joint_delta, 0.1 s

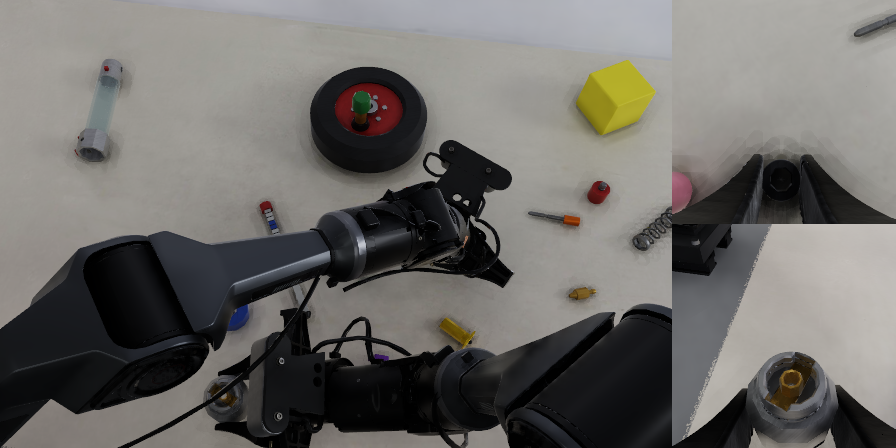R joints 48 115 -35 -56 -51 8, 166 65 52, -7 86 -51, 99 13 9, 44. L joints -51 146 -117 18 36 -32, 399 -151 13, 44 -27 -86, -52 -85 0, 20. Camera 10 -61 722, 48 7 -87, 14 -99 0

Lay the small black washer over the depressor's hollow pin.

R500500500500500500456 L504493507494501503480
